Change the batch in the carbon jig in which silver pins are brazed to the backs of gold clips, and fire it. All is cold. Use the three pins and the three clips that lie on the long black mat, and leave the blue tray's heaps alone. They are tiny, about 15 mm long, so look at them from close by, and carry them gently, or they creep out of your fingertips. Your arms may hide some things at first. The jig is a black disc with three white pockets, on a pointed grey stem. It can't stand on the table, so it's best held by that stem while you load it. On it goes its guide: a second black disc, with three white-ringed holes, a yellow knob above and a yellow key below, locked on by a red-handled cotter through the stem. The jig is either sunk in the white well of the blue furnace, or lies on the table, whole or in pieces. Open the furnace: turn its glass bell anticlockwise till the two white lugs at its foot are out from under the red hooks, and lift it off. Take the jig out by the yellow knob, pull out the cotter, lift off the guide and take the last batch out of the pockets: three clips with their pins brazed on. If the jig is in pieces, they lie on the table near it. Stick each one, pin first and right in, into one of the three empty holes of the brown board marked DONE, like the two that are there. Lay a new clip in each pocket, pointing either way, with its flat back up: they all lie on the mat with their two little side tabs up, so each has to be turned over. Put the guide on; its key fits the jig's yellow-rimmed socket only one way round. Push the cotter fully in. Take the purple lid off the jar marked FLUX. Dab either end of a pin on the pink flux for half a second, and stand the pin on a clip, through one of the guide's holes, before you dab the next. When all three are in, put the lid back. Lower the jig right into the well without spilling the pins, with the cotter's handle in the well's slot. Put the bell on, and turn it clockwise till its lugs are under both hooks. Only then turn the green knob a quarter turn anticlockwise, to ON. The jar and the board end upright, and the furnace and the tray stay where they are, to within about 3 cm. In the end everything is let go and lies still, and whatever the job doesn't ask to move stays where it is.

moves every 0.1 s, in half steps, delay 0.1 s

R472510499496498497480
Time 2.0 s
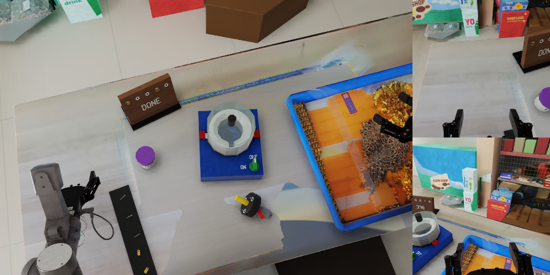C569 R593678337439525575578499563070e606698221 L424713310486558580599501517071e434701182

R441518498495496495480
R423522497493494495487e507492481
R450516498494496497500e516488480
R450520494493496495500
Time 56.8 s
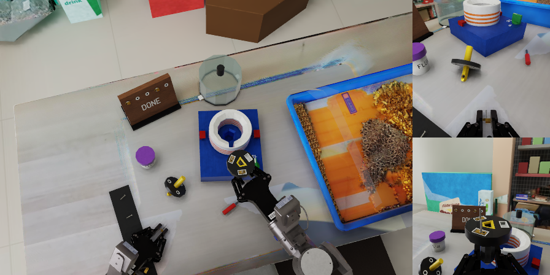C569 R515709315442499581581501558020e599693197 L473743285557535574579500439012e393658207

hold
L500492498
L500484500
L499468504
L499456508500498500500
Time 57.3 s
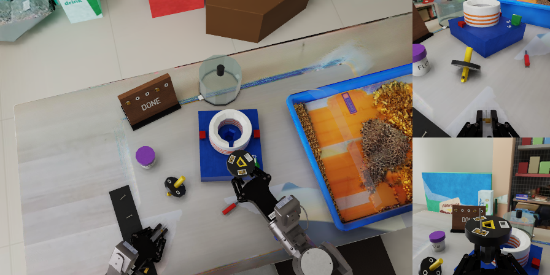C569 R515709315442499581581501558020e599693197 L473742285557535574579500439012e393657207

L492454533500486500500
L488458557500476500500
L495470544500484500500
L496474546500484500500e503508507
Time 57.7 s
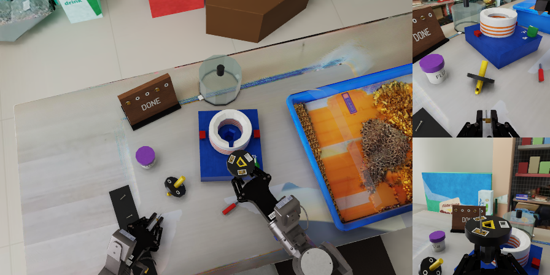C569 R515709315442499581581501558020e599693197 L471735291549537579585500447012e392655205

L488476561498476500500e506514515
L494474558500478498500
L496476558500478500500
L491478563498474500500
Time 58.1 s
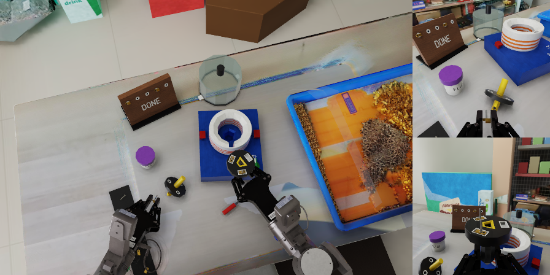C569 R515709315442499581581501558020e599693197 L468731303535538585592500462012e393657209

L496476558498480500500
L496476560500478500500
L491476567500474500500
L496478558500480500500
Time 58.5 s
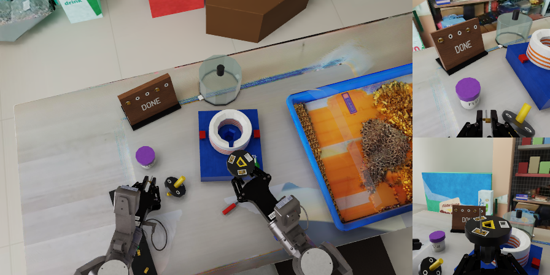C569 R515709315442499581581501558020e599693197 L465728315519540589598499479012e397660217

L494478560500478500500e525526535
L489480567498472500500e533532544
L495484554498478500500
L497484556500478500500
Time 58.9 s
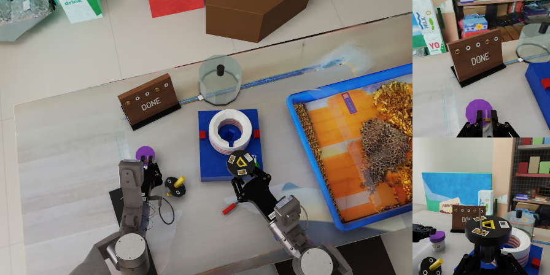C569 R515709315442499581581501558020e599693197 L463724327503542591600499497012e402665226

L491486565498470500500
L499484557500478500500
L499482557500478500500
L489488565498470500500
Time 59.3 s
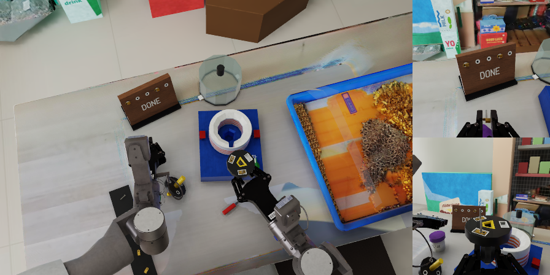C569 R515709315442499581581501558020e599693197 L462723337487543589599500514012e410669236

L499484555500478498500e547524536
L497486552500478498500e551524533
L491494551498474500500
L496492550498478500500
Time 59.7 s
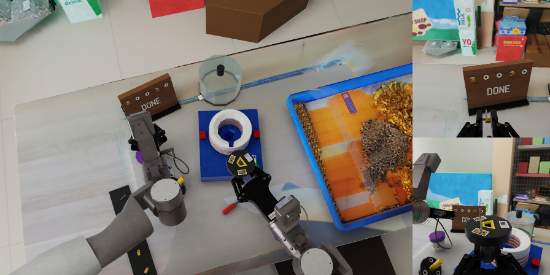C569 R515709315442499581581501558020e599693197 L460721348472545585595500532012e420672244

L493496543498482500500
L488498536498486500500
L489500529500488500500
L490500523500490500500
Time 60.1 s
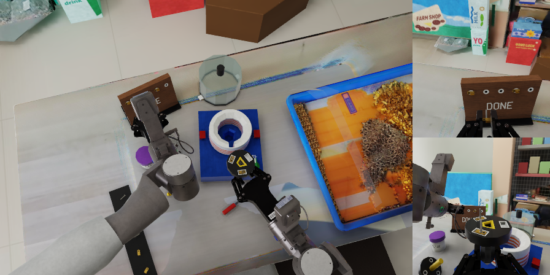C569 R515709315442499581581501558020e599693197 L459720356462546580590500543012e429673250

L493500519500492498500
L493498517500494498500
L493498515500494500500
L495498515500494500500e521508506
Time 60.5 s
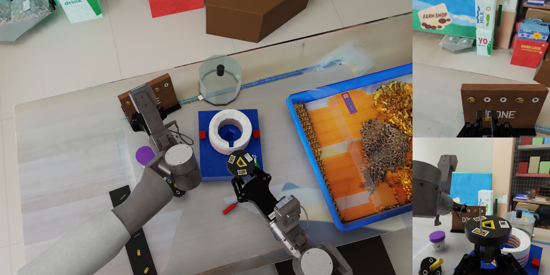C569 R515709315442499581581501558020e599693197 L458721359459546578588500547012e433673252

L495498515498494500500e521508506
L497502508
hold
hold
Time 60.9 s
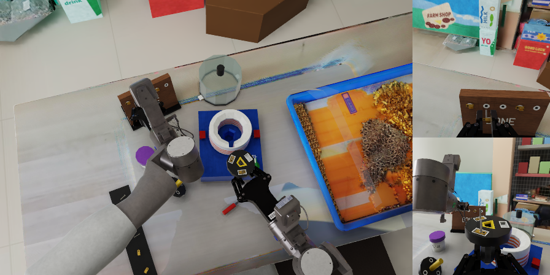C569 R515709315442499581581501558020e599693197 L457721362456547576587500550012e436674253

hold
hold
L500502502500500500490
L499504504
L499504508
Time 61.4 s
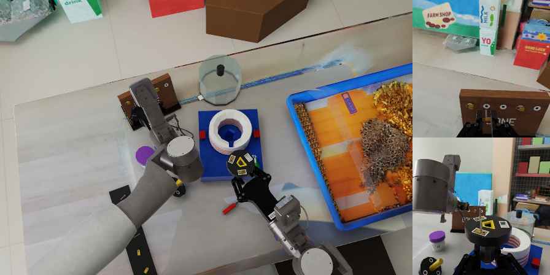C569 R515709315442499581581501558020e599693197 L457721362456547576587500550012e437674253

L497502508
L497500506
hold
hold
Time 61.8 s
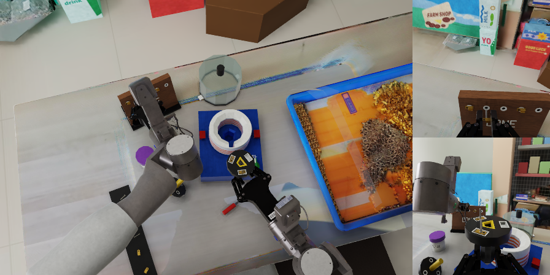C569 R515709315442499581581501558020e599693197 L456722363456547576586500550012e437674254

hold
L499498504
L497498506
L497500508
L497502508
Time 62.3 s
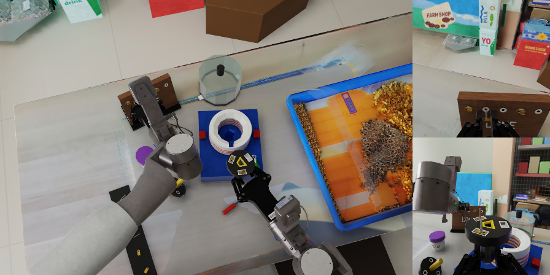C569 R515709315442499581581501558020e599693197 L456722364456547576587500550012e437674254

L497502504
hold
hold
hold
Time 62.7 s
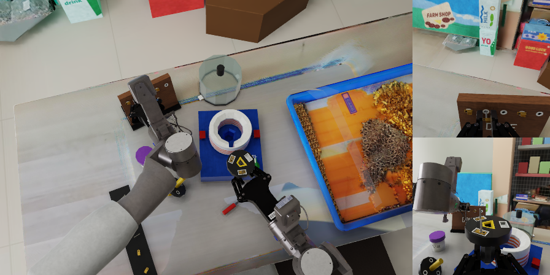C569 R515709315442499581581501558020e599693197 L456722364456547576587500550012e438674254

L497500504
L497500508
L497500506500500500514
L500500502500500500508
L500500500500500500505
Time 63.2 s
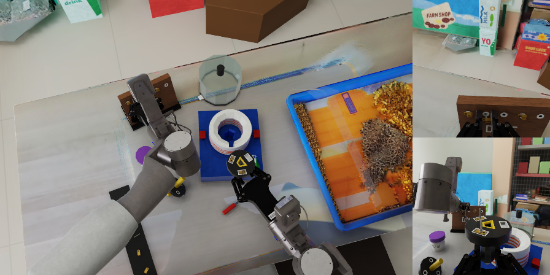C569 R515709315442499581581501558020e599693197 L455722365456547576587500550016e438673254

hold
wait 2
L503498494
L506496491
L506502489508502503500
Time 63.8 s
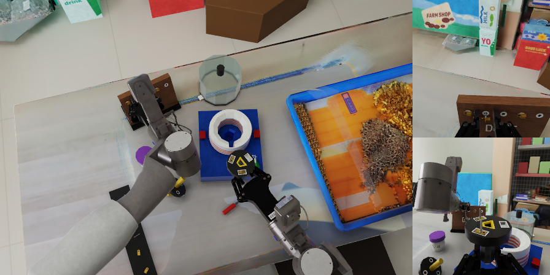C569 R515709315442499581581501558020e599693197 L456722365456547576587500550019e438674254

L504510490515504507500
L504522487514506511500
L504520487514508511500
L504514490509504506481
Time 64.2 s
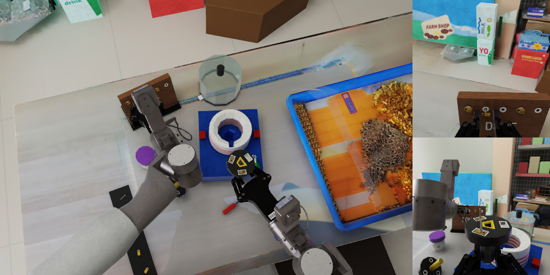C569 R515709315442499581581501558020e599693197 L456722363456537582588499547019e437676252

L499510494502500502481
L500502500500500500491
hold
hold
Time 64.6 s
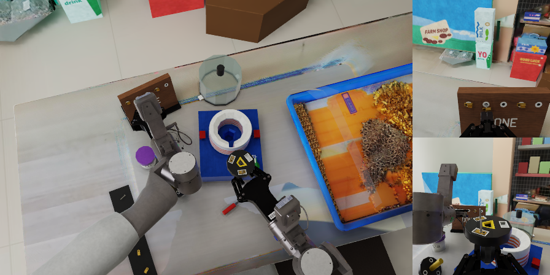C569 R515709315442499581581501558020e599693197 L457724363457534583589499547000e437677251

hold
L497498504
L494498509
L492496511
L494496511
L496496511e507508497
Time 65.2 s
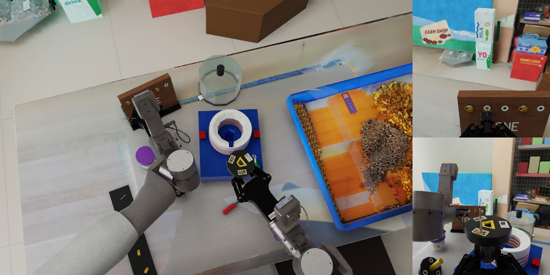C569 R515709315442499581581501558020e599693197 L456724364457534583589499546000e437677252

L494496511e507508497
L497502504
hold
hold
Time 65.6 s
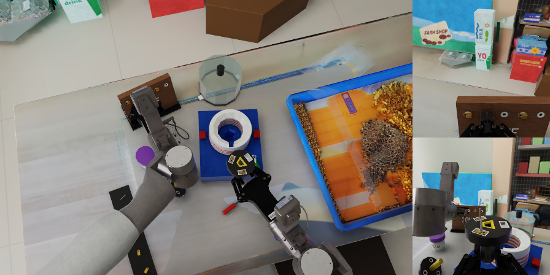C569 R515709315442499581581501558020e599693197 L455723366457534583589499546000e438678251

hold
R499498494500492500490 L504498489
R500498488500484500490 L510494479
R504496487500482498490 L526482464502516500516
R504494487500482498490 L541472452502532500516
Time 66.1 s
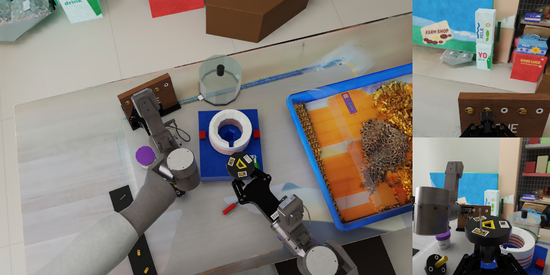C569 R515709313436499577577501564020e602692199 L456722363458534584589499545001e436678250

R502496490502488498490 L526482464500524500513
R501496492502488498490 L528478464502524500500e451502463
R502498488500484500490 L538470456502532500500e443500454
R505498493500488500490 L527480462500524500500
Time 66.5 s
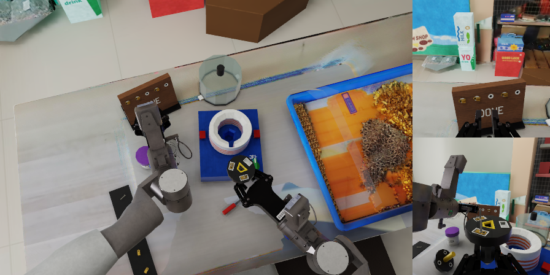C569 R515708311429499571571501571020e607690201 L462718357472533590595500530015e426677245

R504498490500488500490 L527478462502524500500
R500496486500484500490 L538470454502532500500
R503498492500488498490 L524478464502524500500
R503498492500488498490 L524474464502524500500
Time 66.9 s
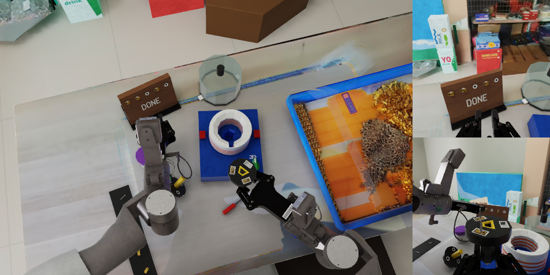C569 R515707309422499563563501578020e612689204 L469713348491533594600499510015e415675237

R502498488500484500490 L536472453502530500500
R503498492502488500490 L526476464502522500500e469488468
R503498494502488498490 L526476464500524500500e471488467
R502496490500484500490 L536472453500532500500
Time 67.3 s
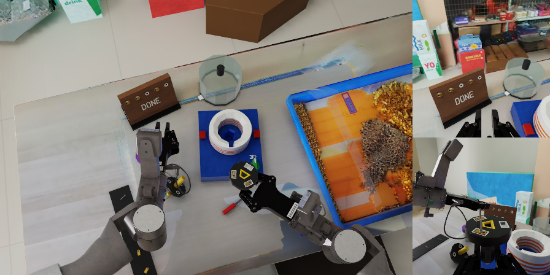C569 R516707307416499555554501584020e616687207 L475708340510532594600499490015e408671230

R503496494502488500490 L522474463502522500500
R503496494502488498490 L524474464502522500500
R502494488500484498490 L537472451502530500500
R503496494500488498490 L525476462502522500500
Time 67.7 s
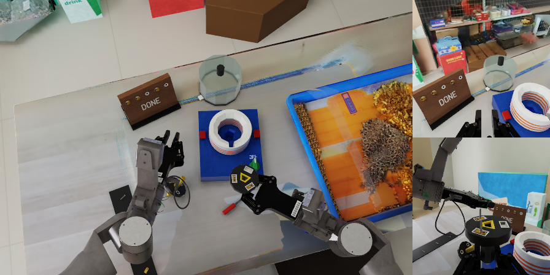C569 R516707304411499546546501589020e619686210 L482703332528531591596499471015e402667224

R503498494502488500490e506500511 L525476462502524500500
R502496490502486500490e508500515 L536470453502532500500
R503496494500490500490 L524474464502522500500
R501496494500488500490 L525474462502522500500e486488473
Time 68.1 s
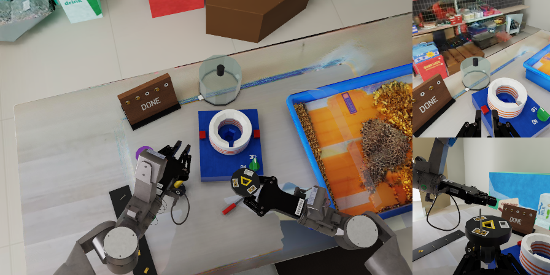C569 R516706302407499537537501593020e621685214 L488698323544530584589499454015e397661219

R502496490500484500490 L537472449502530500500
R503496494502488498490 L527474462502522498500
R503496494502488498490 L526474464500522500500
R502496490502484500490 L534468453502530500500
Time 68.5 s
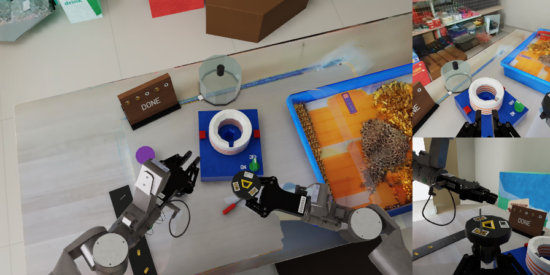C569 R516706300404499528528501596020e624684217 L495694315559530575579499439015e395658214

R503496494502488500490 L527470462502524498500
R503496494500488500490 L524472464502522500500
R502496488500484500490 L534468453502528500500
R501498492500488500490 L529472462502524498500
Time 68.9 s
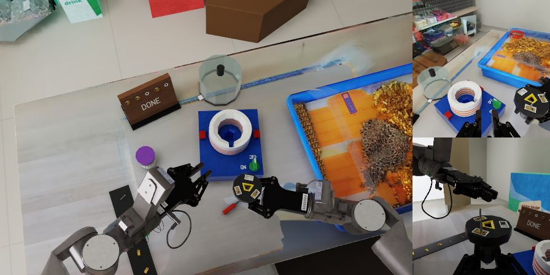C569 R517705298402499519519501598020e625684221 L501689306572529563566499425015e393655212

L526476468502522498500
L528478466502522500500
L525480470502520500500
L518486479502514500500
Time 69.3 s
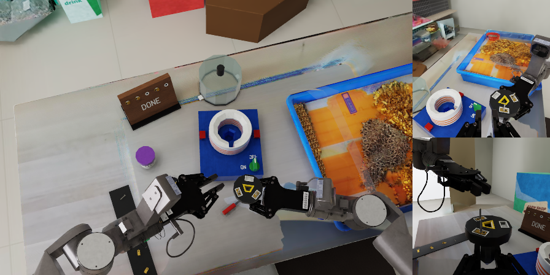C569 R517705298401499515515501599020e626683223 L507684299582528550552499415015e393653212

L518496489502512500500
L521502493502514500500e508516513
L519506495502512498500e508516513
L514506498500508498500
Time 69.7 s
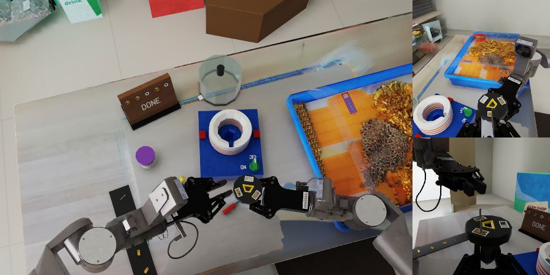C569 R517705298401499515515501599020e626683223 L511684296586528543544500410015e393653213

L513506496500506500500
L511504496500506500500
L511504496500506500500
L511504498500506500500
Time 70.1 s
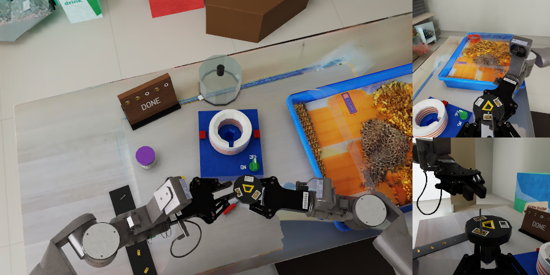C569 R517705297401499515515501599020e626683223 L514685295588527538540500408015e394655216

L511504496500506500500
L506502499
L504502501
hold
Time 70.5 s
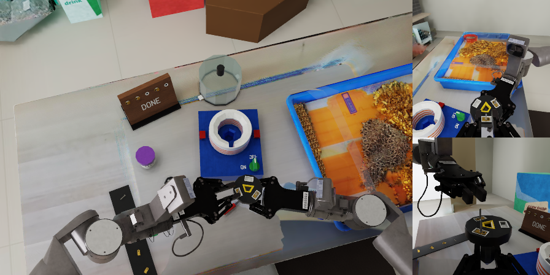C569 R517705297401499515515501599020e626683223 L515685295589527536537500407015e395655217

hold
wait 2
L506506501
L510510504500502500500
L511512504
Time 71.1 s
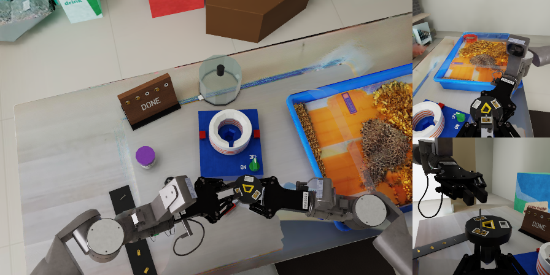C569 R517705297401499515515501599020e626683223 L516686295589527535537500407015e395656218

L510512504
L510512502
L510512502
L508512501
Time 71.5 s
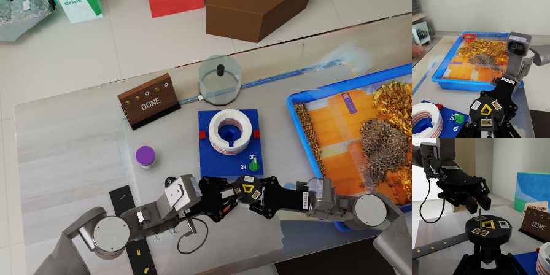C569 R517705297401499515515501599020e626683223 L518688296590527535536500407015e396657220

L504508501
L502504502
L500500500498500498494
L500500500498500498494
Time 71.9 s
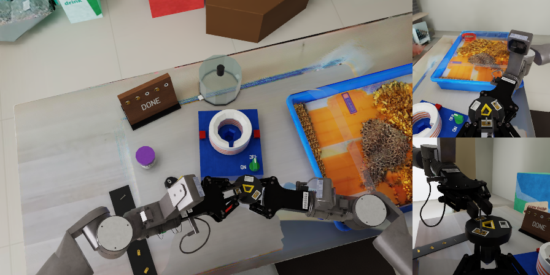C569 R517705297401499515515501599020e626683223 L519689296590527535536500407014e397658221

L500502500498500500492
L500500500500500500494
L500500500500500500495
hold
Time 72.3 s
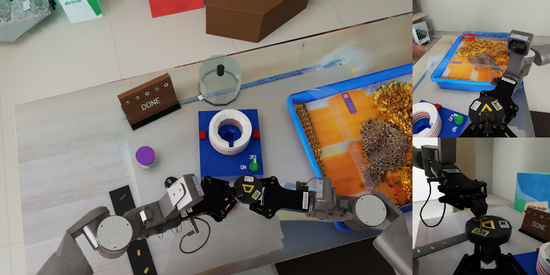C569 R517705297401499515515501599020e626683223 L519689296590527534536499407001e397658221

hold
hold
L500500500500500500504
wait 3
L500490500
L500480500
L498464498500500502500
L494454497499498504500
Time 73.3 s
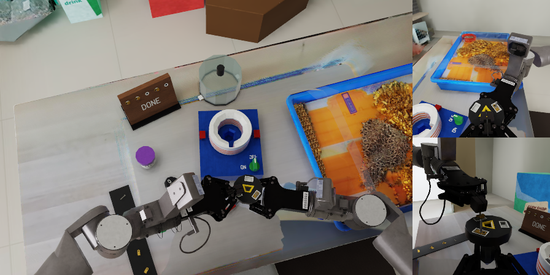C569 R517705297401499515515501599020e626683223 L519688296590527534536499407001e397658221

L472488495493492515500
L455528492487486526500
L449550489485484530500
L456552486485486528500
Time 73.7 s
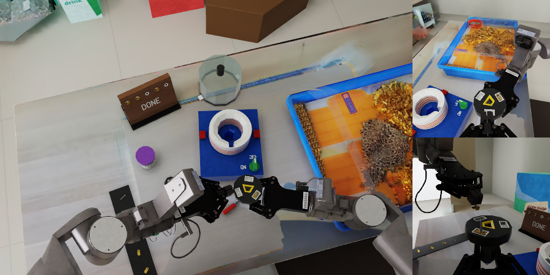C569 R517705297401499515515501599020e626683223 L512689295583541538543498410001e395653218

L469538489491490519500
L469540489491490519500
L462552487486488522500
L467542490489490518500e501508494
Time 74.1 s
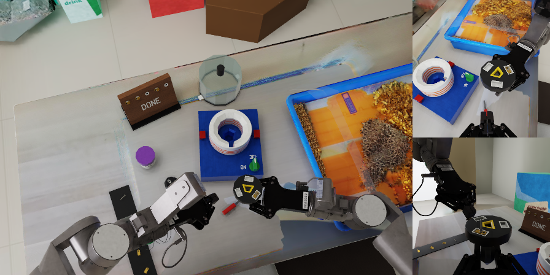C569 R517705297401499515515501599020e626683223 L504699293571558541551498414001e394651217

L467542490489490518500e501510496
L461550489486488520500
L467544488487490518500
L467546488487492518500
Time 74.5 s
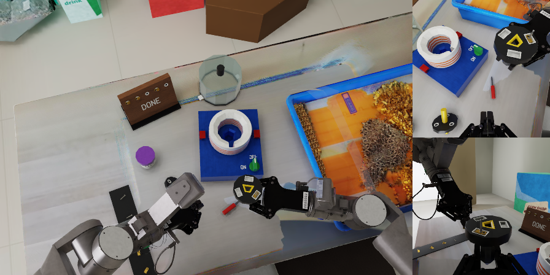C569 R517705297401499515515501599020e626683223 L496708292558571541559498419001e394652216

L462552487484490520500
L463550490485490518500
L465550490485490518500
L459556489485490518500
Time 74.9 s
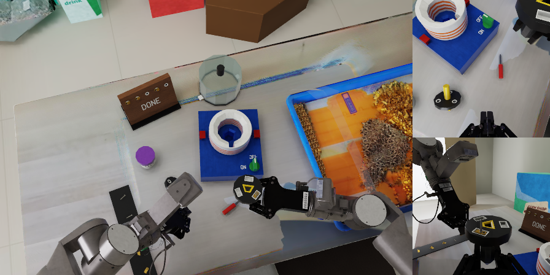C569 R517705297401499515515501599020e626683223 L489718290545581536564499423001e395653218

L462554487485490518500
L462556487483490517500
L464556488483490517500
L463552490483490517500
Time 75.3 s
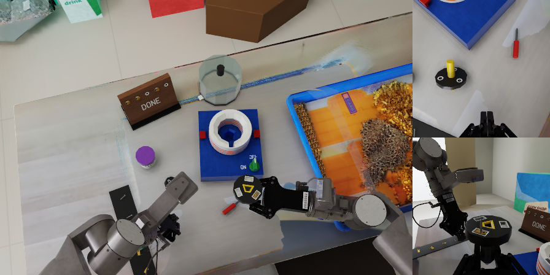C569 R517705297401499515515501599020e626683223 L481727288533589531569499428001e396655221

L481530493490494509500e504482523
L490526498493494507500e506478527
L484530499492492511500
L488532498490492510500
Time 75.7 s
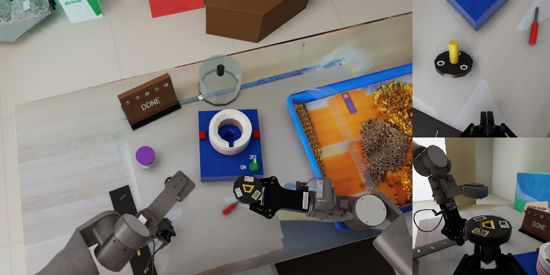C569 R517705297401499515515501599020e626683223 L476736287523594524574499433001e398655226

L492526497493494507500
L494522497493494505500e508484526
L495518495493494505500e507476528
L491510503497498506500
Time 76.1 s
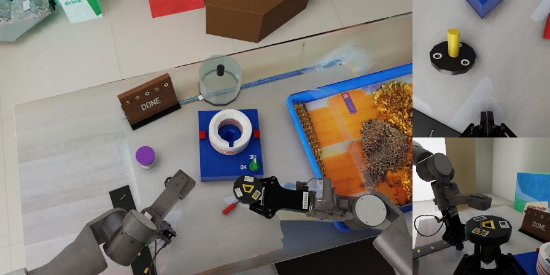C569 R517705297401499515515501599020e626683223 L475741286518596520577498437001e400655230

L496510501
L498514500
L500516498e504486513
L500512498e504480515
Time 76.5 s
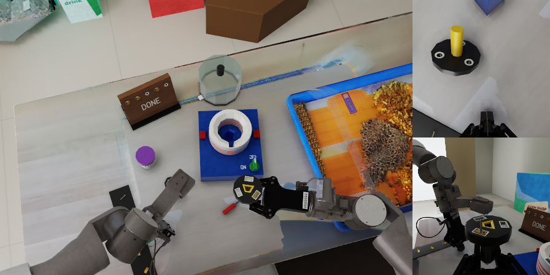C569 R517705297401499515515501599020e626683223 L474743286516597519578500437001e401654232

L496504499500500502522
L498500502502500500522
L500500500500500500516
hold
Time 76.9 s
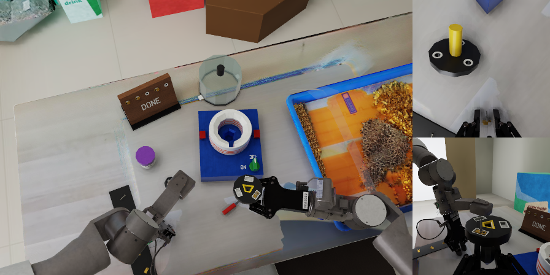C569 R517705297401499515515501599020e626683223 L474745286515597519578500437019e401651234

hold
hold
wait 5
L500496500514500490500
L502490502526498480500
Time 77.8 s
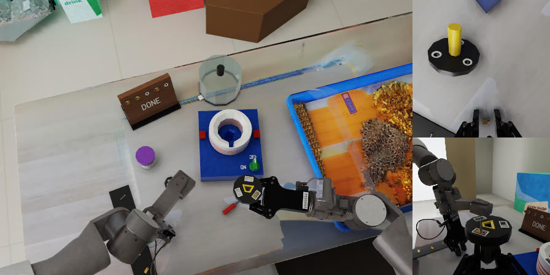C569 R517705297401499515515501599020e626683223 L474744287517596521578500437022e400651232

L498496488526498476500
L498498486526498478500
L499502484526498478500
L500502486526498476500
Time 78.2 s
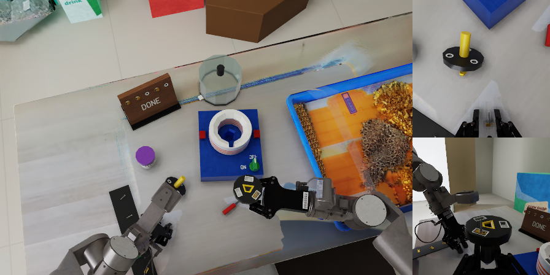C569 R517705297401499515515501599020e626683223 L474742288529587539579502438022e395651220

L496504485526498476500
L494504485526498476500
L494506485524498478500
L492508487526496478500
